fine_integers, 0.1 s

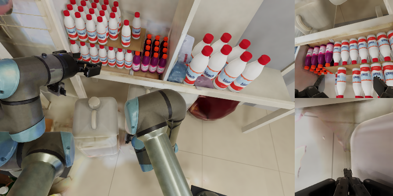R 313 -30 74, 35 0 -94, 93 12 34, 0. L 354 235 712, 80 -18 -57, 19 98 -3, 88. Camera -6 -8 1201, 49 0 -87, 25 -96 14
31345,-3007,7424,18953,21366,3337,11,35428,23544,71238,1892,21782,-1461,8757

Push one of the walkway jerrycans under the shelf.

33125,-2185,7845,19065,21301,3591,23,35429,23542,71228,1914,21790,-1478,8760
